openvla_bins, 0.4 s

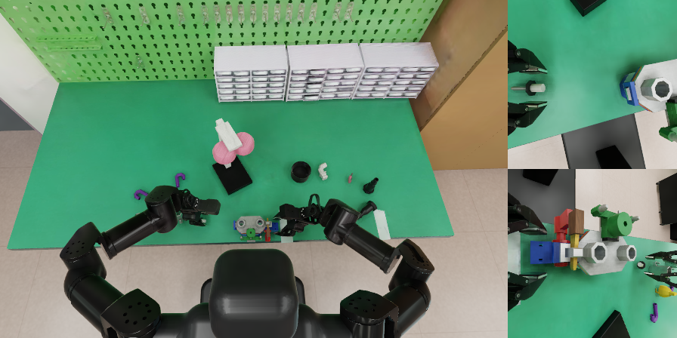R 93 229 1245, -67 34 66, -2 -90 44, 53. L -203 200 1245, 27 47 84, -18 88 -44, 38. Camera 1248, 0 -45 -89

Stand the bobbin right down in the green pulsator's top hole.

125 130 132 127 128 129 43 130 130 133 128 128 128 89
